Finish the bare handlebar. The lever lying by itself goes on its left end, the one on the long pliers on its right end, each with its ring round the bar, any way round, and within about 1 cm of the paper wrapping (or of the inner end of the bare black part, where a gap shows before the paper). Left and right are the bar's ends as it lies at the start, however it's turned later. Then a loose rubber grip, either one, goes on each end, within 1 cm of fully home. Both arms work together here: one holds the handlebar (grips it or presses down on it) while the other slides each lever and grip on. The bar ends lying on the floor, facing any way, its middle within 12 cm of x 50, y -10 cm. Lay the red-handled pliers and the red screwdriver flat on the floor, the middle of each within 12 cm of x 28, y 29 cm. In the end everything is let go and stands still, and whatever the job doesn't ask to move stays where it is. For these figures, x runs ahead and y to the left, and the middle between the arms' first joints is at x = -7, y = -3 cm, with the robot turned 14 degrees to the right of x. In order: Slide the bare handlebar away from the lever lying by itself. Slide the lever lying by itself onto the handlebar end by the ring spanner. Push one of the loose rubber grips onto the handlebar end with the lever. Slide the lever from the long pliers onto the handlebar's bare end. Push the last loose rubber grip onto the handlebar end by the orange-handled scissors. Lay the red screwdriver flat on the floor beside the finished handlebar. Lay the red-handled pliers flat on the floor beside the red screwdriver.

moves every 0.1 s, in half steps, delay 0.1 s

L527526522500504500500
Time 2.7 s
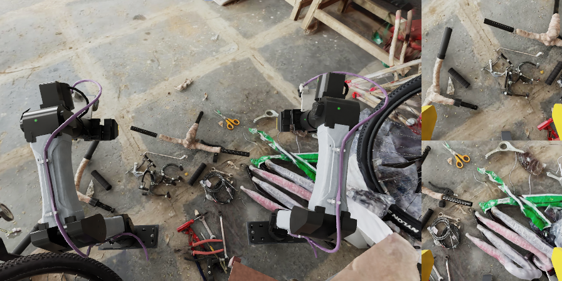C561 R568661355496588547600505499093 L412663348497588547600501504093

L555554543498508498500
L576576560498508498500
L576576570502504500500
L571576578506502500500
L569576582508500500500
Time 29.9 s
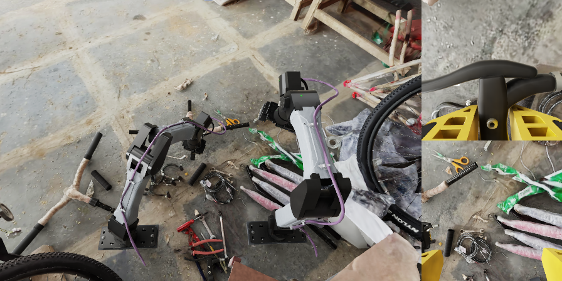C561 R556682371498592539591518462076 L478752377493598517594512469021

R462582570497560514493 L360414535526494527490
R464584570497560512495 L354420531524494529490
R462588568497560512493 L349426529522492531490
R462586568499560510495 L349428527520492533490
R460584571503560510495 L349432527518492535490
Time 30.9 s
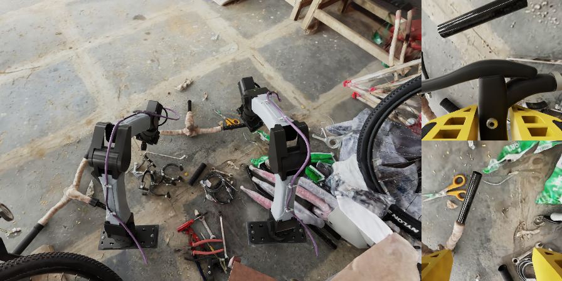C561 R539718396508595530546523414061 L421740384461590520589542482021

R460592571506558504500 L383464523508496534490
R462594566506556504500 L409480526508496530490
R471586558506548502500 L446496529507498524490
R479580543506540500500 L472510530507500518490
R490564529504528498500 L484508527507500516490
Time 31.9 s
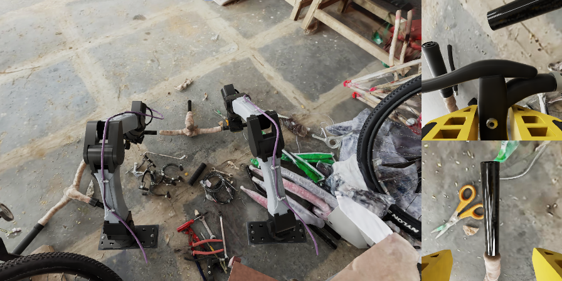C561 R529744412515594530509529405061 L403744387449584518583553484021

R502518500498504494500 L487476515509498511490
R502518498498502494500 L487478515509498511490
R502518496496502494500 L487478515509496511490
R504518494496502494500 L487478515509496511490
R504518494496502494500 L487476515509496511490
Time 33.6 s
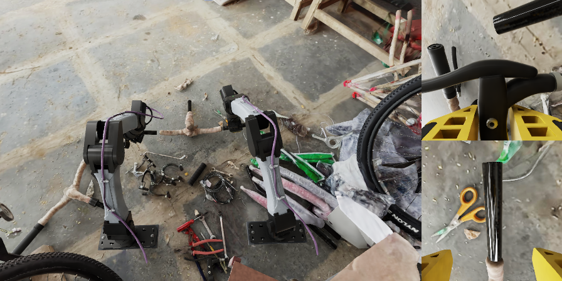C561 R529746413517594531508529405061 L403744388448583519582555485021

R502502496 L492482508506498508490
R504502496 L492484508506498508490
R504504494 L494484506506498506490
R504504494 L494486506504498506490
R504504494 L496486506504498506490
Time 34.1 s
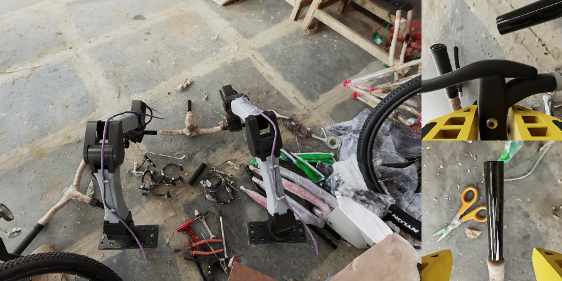C561 R529745413517594531508530405061 L402743388447582520581556485021

R504504494 L496486506504498504490
R504504494 L496486506504498504490
R504504494 L496486506504498504490
R502528500 L496486506504498504490
R500552506 L496486506504498504490
R499568510 L496486506504498504490
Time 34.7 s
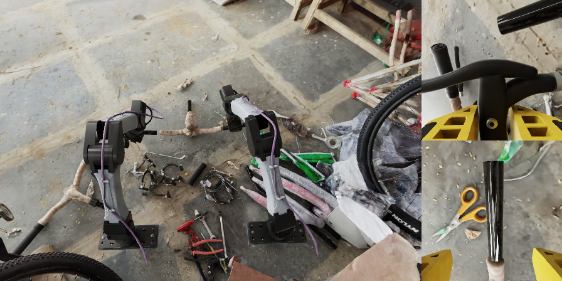C561 R529747413518594530508529405061 L402743388446582520581556485021

R497568514500498500500 L498488506
R495554522 L498490504
R496538528508498504500 L500492502
R496530530508498504500 L500494500
R498526526508498504500 L500494500
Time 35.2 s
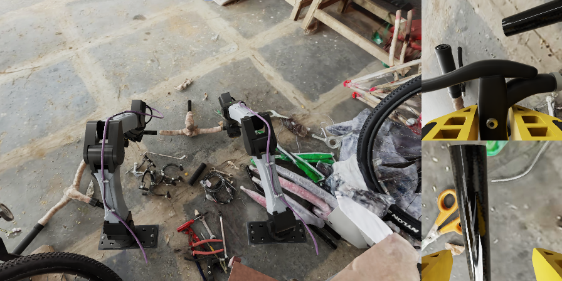C561 R529760413519595527509525404061 L401742389445581520580558486021

R499524522506498502500 L500494500
R501520518506498502500 L500494500
R503514518 L500494500
R503510518 L500494500
R503504516 L500496500
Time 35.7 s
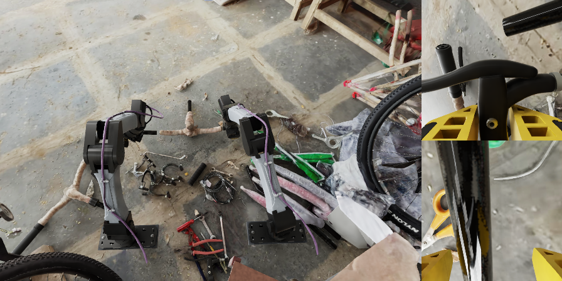C561 R528765415518594528509526404061 L401742389445581520580558486021

R503502514 L500496500
R503500512 L500496500
R505500512 L500496500
R505500512 L500496500
R505500512 L500496500
R503500510 L500496500
R503500510
R503500510 L500496500
R505500510
R505500510 L500496500
R502500508
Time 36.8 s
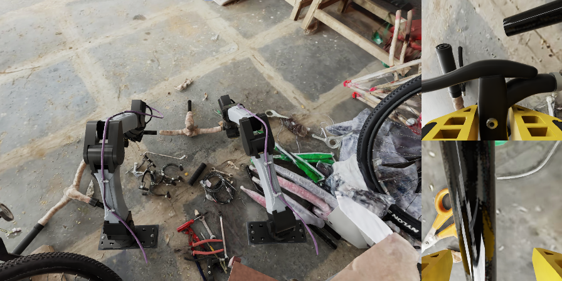C561 R528765416518594529508527404061 L401742389445581520580558487021

R502502506
R502502506
R502502506
R502502506
R502500506
R502500506
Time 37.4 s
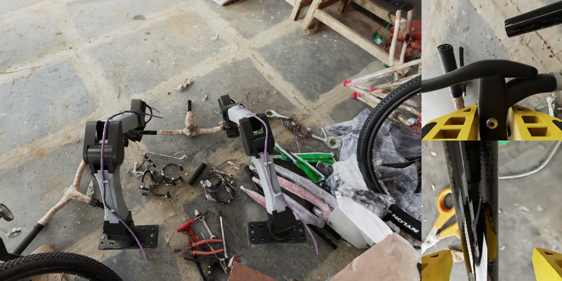C561 R528765416518594529508528404061 L401742389445581521580558487021

R502502506
R502502506
R502502506
R502502506
R502500506
R502500504
R502500504
R502500504
hold
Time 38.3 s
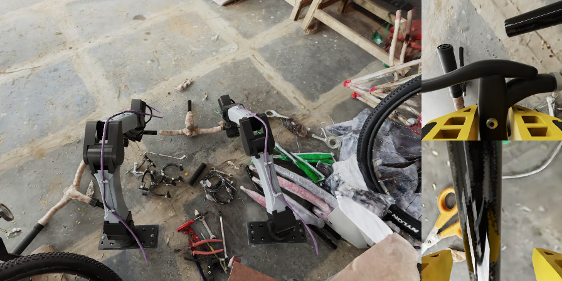C561 R528765416518594530509529405061 L401742389445581521580558487021

hold
R502500502500498500460
R502500502500498500460
R502500502500498500460
R504502498498500500478
R504502498498500500479
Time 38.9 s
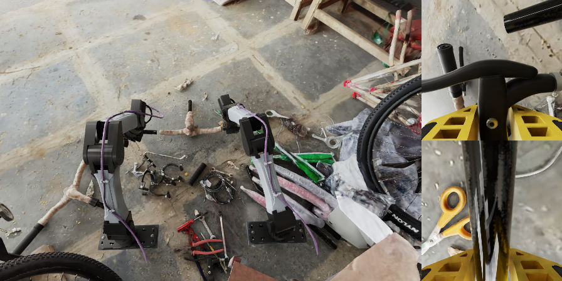C561 R528765417518594530509529405022 L401742389445581520580558487021

R504502498498500500479
R504502498498500500479
R504502498
R504502498
R504502498
R504502498
R504502498
R504502498
R504502498
R504502496
R502502496
R502502496
R502502496
R502502496
R504502496
R502502496
R502502496
R502502496
R502502496
R504502496
R504502496
R502502496
R502502496
R502502496
R502502496
R504502496
R502502496
R502502496 L492504529504506500490
R502502496 L482508559508512502490
R502502496 L475510582510516501490
R502502496 L470522598510518501490
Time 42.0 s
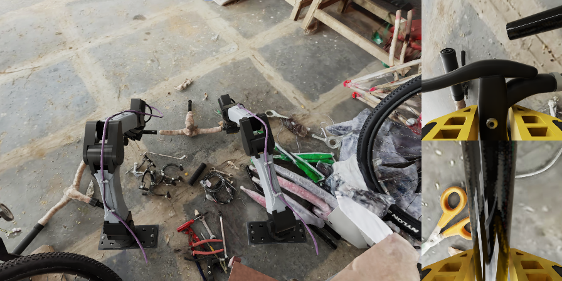C561 R528765417518594530510529405022 L401741392445580524580559487021

R502502496 L470540598506518500490
R502502496 L477550586502518498490
R502502496 L485560577498516496490
R502502496 L490560567498512494490
R502502496 L494560560498510494490
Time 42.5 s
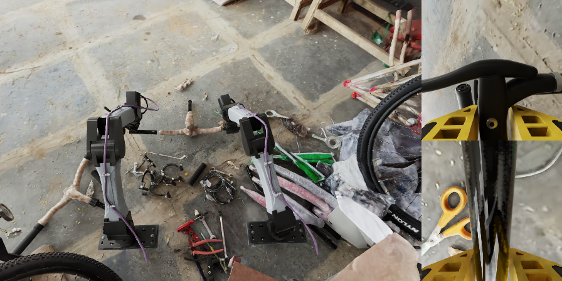C561 R528765417518594530510529405022 L395743407444577532577562486021

R502502496 L496552540496508494490
R502502496 L496552528496508494490
R502502496 L495552522494506494490
R502502498 L493556522494506494490
R502502496 L495554518494506494490
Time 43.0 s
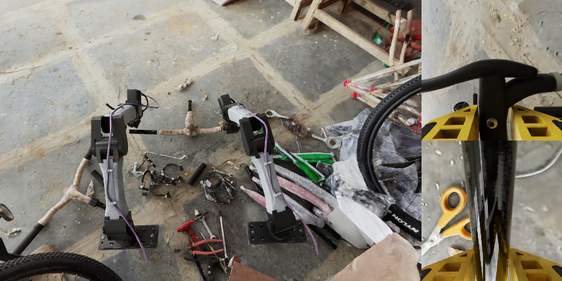C561 R528765417517594530510529405022 L394747414445576534577562486021

R502502496 L497554512494506494490
R502502498 L497552512494506494490
R502502498 L497552514496506494490
R502502498 L497554514496506494490
R502502496 L497550512498506494490
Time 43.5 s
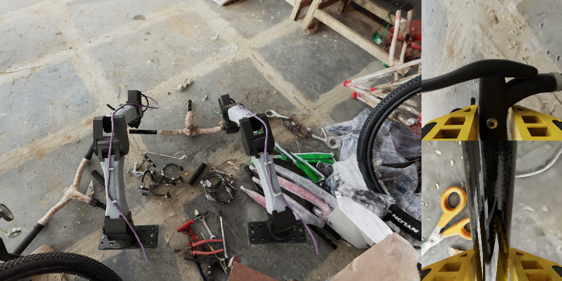C561 R528765417517594530509529405022 L393751416445576533577562485021

R502502498 L497542514498506494490
L499536514498506494490
L499534514498506494490
R502502496 L501536512498506492490
R502502498 L500538508498506492490
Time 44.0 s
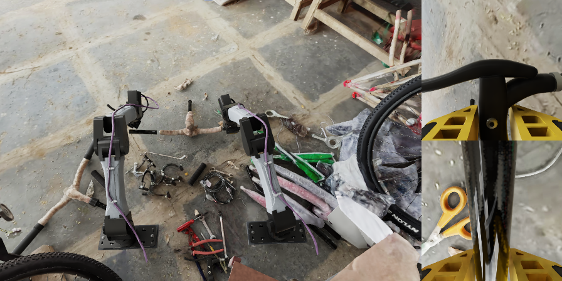C561 R528765417517594530509529405022 L392752417445576533577562485021

L500540508498504494490
R502502496 L500538508498504494490
R502502498 L500540508496504494490
R502502498 L500540508496504494490
R502502498 L500538508496504494490
L500538506496504494490
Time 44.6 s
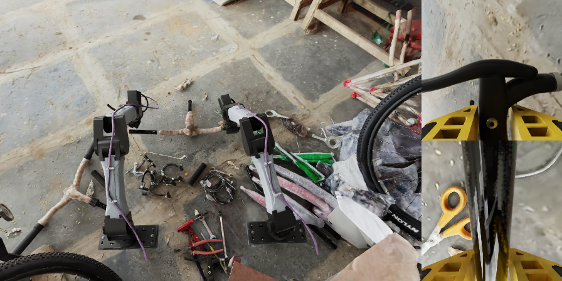C561 R528765417517594530509529405022 L392752417445576533577562485021

L500538504496504494490
L500538504496504494490
L500538504496504494490
L500538504496504494490
L500538506496506494490
L500534504496504494490
L500520504
L500508508
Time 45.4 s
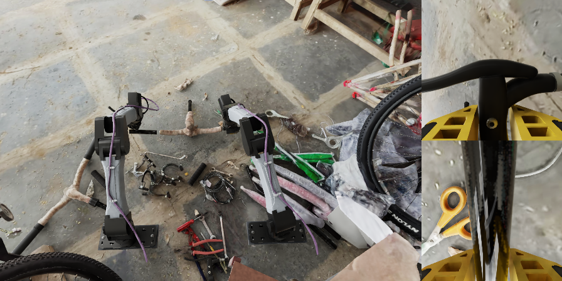C561 R528765417517594530509529405022 L392756417446578532578561483021

L501504510
L500504508
L500506506
L500508504
L500508504
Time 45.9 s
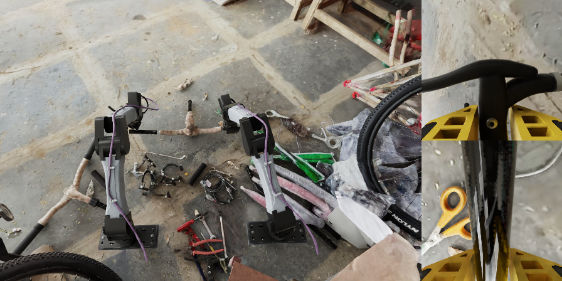C561 R528765417517594530509529405022 L392756417447578533578560483021

L500508504
L522510507500508494490
L543514509498512492490
L541514508498512494490
L540512506500508494490
L545512507500508494490
L538512506500506496490
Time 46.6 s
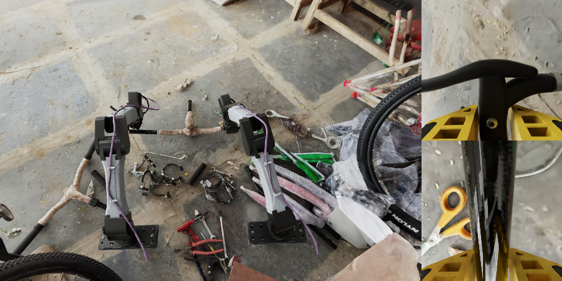C561 R528765417517594530509529405022 L394756418450579534579558481021

L530510504
L518520501
L516530499
L516534499498502498490
L516538497
L516540495
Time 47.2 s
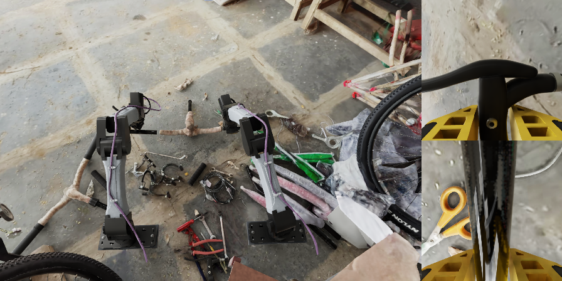C561 R528765417517594530509529405022 L396757418450580534579558479021

L516540495498500496490
L516540495
L516540495
L516542495
L516542495
L516542495
L516542495
L516540495
L516540495
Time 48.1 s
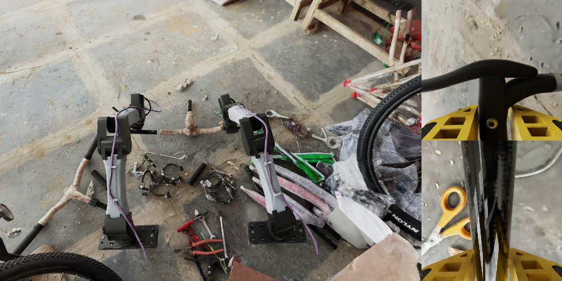C561 R528765417517594530509529405022 L395759418449579534578559478021

L516540493
L518540493498500494490
L518540493
L530546492497502484490
L541554489494506474490
L547554489496506460490
L556554491497508446490
L562550492498508436490
R502502498 L568544492500508430490
R502504498 L572536494502508426490
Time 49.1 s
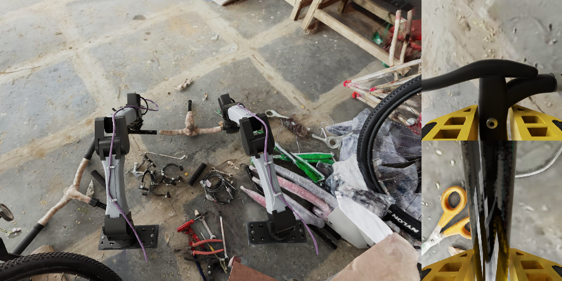C561 R528765417518594530509529405022 L395761418458584534584550478021

R502504498 L576528493504510426490
R502506498 L572518494504510430490
R502504498 L572508496504508434490
R502504498 L568508494503506446490
R502506498 L564508494501504456490
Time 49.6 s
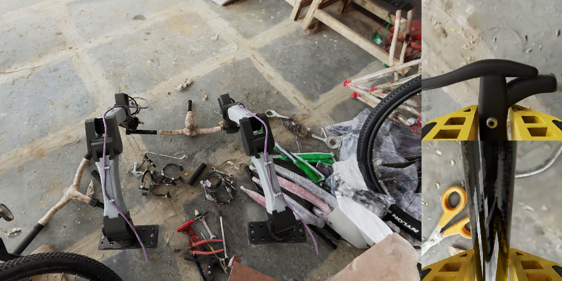C561 R528765417518594530509529405022 L396762418483591537594526478021

R502504498 L566506494500502468490
R502504498 L572504494498502474490
R502504498 L570504494497502478490
R502504498 L568504494497504482490
R502504498 L566506494497506486490
